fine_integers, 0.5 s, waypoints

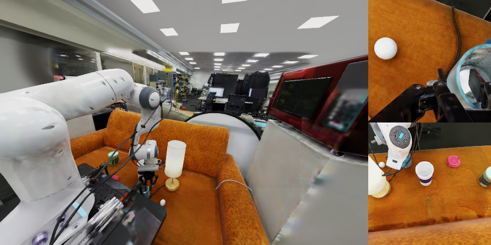R 344 -49 86, -44 -28 -85, -49 87 -3, 33. Camera -65 -427 817, 87 33 -35, 39 -92 10
34434,-4858,8587,6526,-25257,2230,3349

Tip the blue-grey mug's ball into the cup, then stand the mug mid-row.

34489,-5135,8546,6640,-25237,2386,0
